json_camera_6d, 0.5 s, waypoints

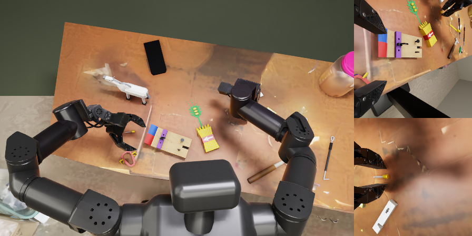R 334 -15 1376, 23 43 88, 46 -84 29, 35. L -151 90 1242, 66 45 60, -34 89 -31, 99. Camera 1315, 1 -32 -95
{"right": {"position": [0.334, -0.015, 1.376], "rotation": [-0.860, -0.335, 0.386, 0.457, -0.841, 0.290], "gripper": 0.035}, "left": {"position": [-0.151, 0.090, 1.242], "rotation": [0.677, 0.002, -0.736, -0.336, 0.891, -0.306], "gripper": 0.099}}

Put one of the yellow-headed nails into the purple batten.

{"right": {"position": [0.334, -0.014, 1.380], "rotation": [-0.864, -0.330, 0.380, 0.449, -0.846, 0.287], "gripper": 0.000}, "left": {"position": [-0.151, 0.090, 1.242], "rotation": [0.677, 0.002, -0.736, -0.336, 0.891, -0.306], "gripper": 0.100}}
